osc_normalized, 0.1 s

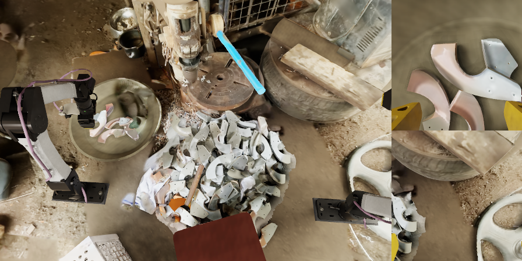R 280 -544 463, 50 -2 -87, -1 -100 2, 94. L 333 565 127, -5 30 -95, 98 21 2, 63. Camera -81 0 1021, 39 7 -92, 7 -100 -4

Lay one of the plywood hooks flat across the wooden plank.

[0.000, 0.000, 0.000, 0.000, 0.000, 0.000, -1.00, 0.003, -0.001, 0.001, 0.000, 0.000, 0.000, -0.31]
